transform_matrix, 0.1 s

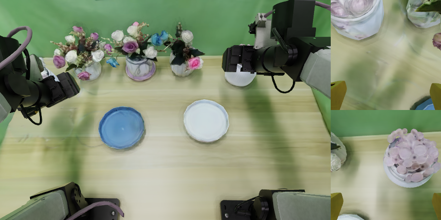R 382 -211 158, 64 7 -77, 2 -100 -7, 93. L 284 319 125, 51 13 -85, 46 -87 14, 88. Camera -5 6 584, 48 2 -88, 2 -100 -1
right matrix: 0.770 0.023 0.638 0.382 -0.028 -0.997 0.069 -0.211 0.638 -0.070 -0.767 0.158; gripper: 0.093
left matrix: 0.727 0.465 0.506 0.284 0.467 -0.874 0.132 0.319 0.503 0.141 -0.853 0.125; gripper: 0.088

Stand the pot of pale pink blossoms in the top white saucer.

right matrix: 0.676 -0.026 0.736 0.406 -0.020 -1.000 -0.018 -0.233 0.736 -0.002 -0.677 0.160; gripper: 0.094
left matrix: 0.635 0.461 0.619 0.321 0.344 -0.887 0.308 0.378 0.692 0.017 -0.722 0.159; gripper: 0.094
